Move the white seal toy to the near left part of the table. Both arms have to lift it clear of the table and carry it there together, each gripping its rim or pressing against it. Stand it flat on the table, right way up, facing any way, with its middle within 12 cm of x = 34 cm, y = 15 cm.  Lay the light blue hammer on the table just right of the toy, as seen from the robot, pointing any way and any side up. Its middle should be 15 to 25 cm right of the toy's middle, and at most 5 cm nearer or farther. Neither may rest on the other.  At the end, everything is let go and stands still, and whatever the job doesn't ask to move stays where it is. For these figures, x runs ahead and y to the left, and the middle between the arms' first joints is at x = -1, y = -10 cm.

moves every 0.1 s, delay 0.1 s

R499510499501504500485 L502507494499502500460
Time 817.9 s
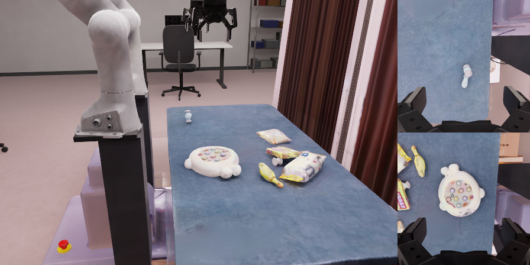C522 R511528516499600501401500487085e394442500 L496530636495600499401495489085e382442626

R498520498502507500485 L504515487498505500460
R496539495503511499488 L508530475496507499460
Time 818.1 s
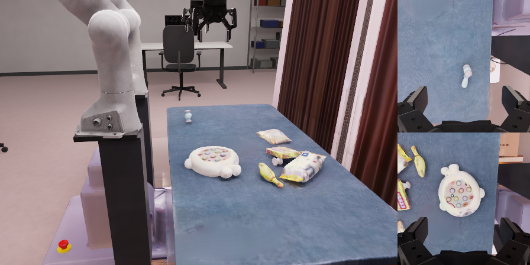C522 R511529516500600501401500488077e394442500 L497530636495600499401495490078e382441626

R494556493505513500500 L512544463495509499460
R492569491505514500500 L514559452495509500460
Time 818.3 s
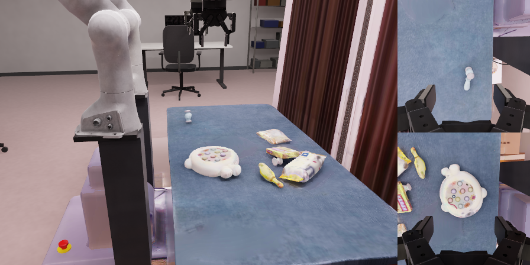C522 R511533515501600502400501493070e394442501 L498532633496600498400496493061e384441627

R491574490505514501500 L516568445495509501460
R491575491505514501500 L517573442495509501460
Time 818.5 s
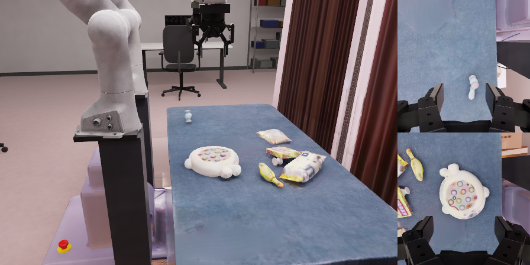C522 R510542514502600504400502499070e395441501 L500540626497600496400497497043e388439628

R491574491505514501500 L518575441495509501461
R492573491505514501500 L518576441495508501470
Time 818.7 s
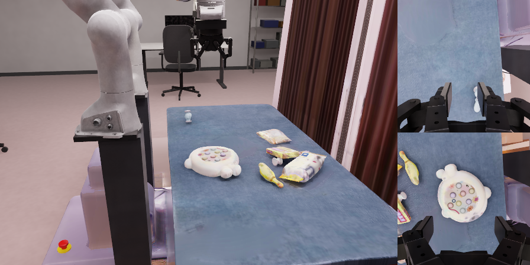C522 R509553513502600506400502505070e399440502 L503550617497600494400497502026e397437629

R492573490505515501500 L519576442495508501479
R492574490505515501500 L519576442495508501487
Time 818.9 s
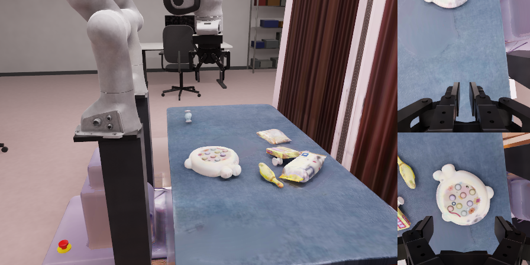C522 R508562512504600508401503511070e405438502 L505560609497600492400498506009e408435628

R492575489504514502500 L520576442495509501500
R492576490504513502500 L523576442496509501500
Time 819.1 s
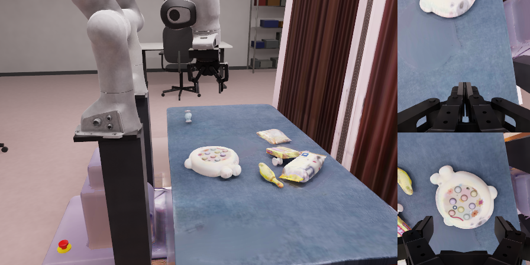C522 R507572510506599511402503519070e414436502 L507570600497599490400498510002e420434626

R492578490503512502500 L524577441496509501500
R493579488501511503500 L525579441495509501500
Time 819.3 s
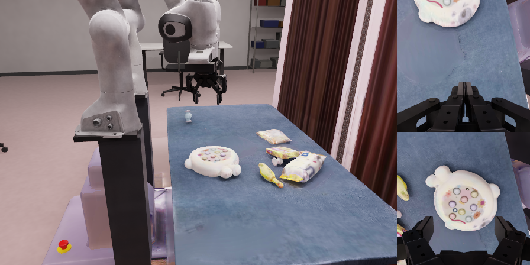C522 R505581510507599515404503527070e426434501 L510580592497599488401499514002e433436622

R494581485499511503500e634531558 L525581442495508501499
R497586483499511502500e636545563 L524582446495508501499
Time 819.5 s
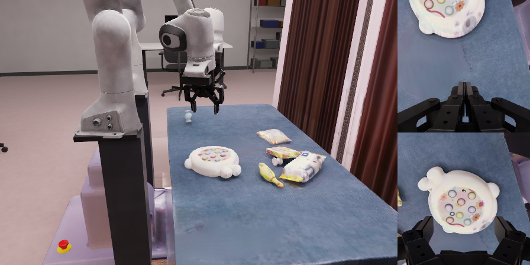C522 R504589510507598518405501532070e438435502 L512590584497599487402499519002e446441618

R498594483499513501500e638559562 L522582449495508501499
R497599483498511501500e635569560 L520574456496506500499
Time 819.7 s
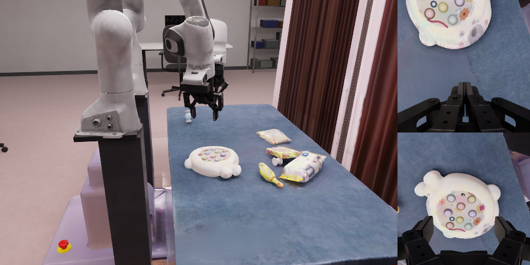C522 R503594508507598519407500536070e448436507 L515601576496599485403499523002e458447614

R495603487498508501500e629577557 L517565463497503500499
R496596493498505501500e613575550 L514549473
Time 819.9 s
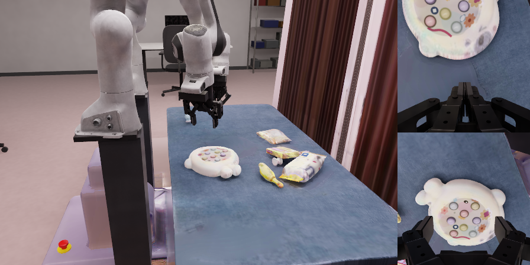C522 R503601506509598519408500540070e458440512 L517611570495598483403499526002e467455610

R498585494497502501500e594570542 L511535480
R500565493497500502500e568556531 L508520488
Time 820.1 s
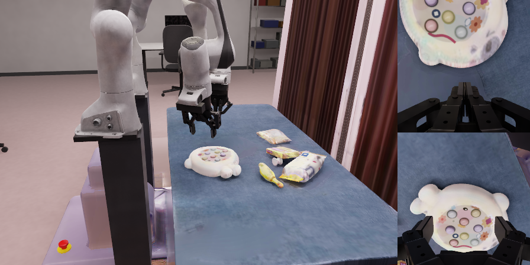C522 R502610506510598520410500544070e470446517 L518618566494598483403499526002e473461608

R502543493497499502500 L506511494
R504524495 L505505497
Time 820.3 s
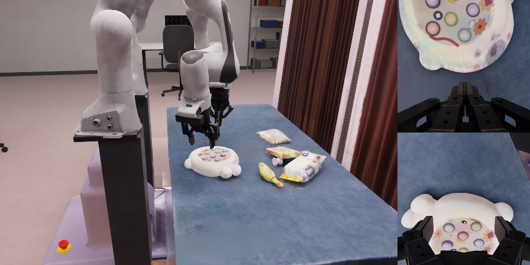C522 R501619505508598518410499544070e480454521 L519621565494598482404499526002e475464607

R505511497 L503503499
R504506499 L502503500
